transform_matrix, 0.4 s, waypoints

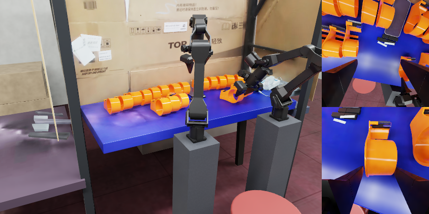R 215 -169 52, 48 23 -84, 23 -96 -13, 59. L 320 49 193, 11 -6 -99, 29 -95 9, 86. Camera -813 751 573, 83 -37 -41, -41 -91 -1
right matrix: 0.845 0.233 0.482 0.215 0.133 -0.963 0.234 -0.169 0.518 -0.133 -0.845 0.052; gripper: 0.059
left matrix: 0.950 0.292 0.109 0.320 0.299 -0.953 -0.058 0.049 0.087 0.087 -0.992 0.193; gripper: 0.086

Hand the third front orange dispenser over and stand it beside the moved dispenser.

right matrix: 0.843 0.236 0.483 0.201 0.138 -0.964 0.230 -0.171 0.520 -0.127 -0.845 0.090; gripper: 0.056
left matrix: 0.951 0.291 0.108 0.321 0.298 -0.953 -0.058 0.049 0.086 0.087 -0.993 0.193
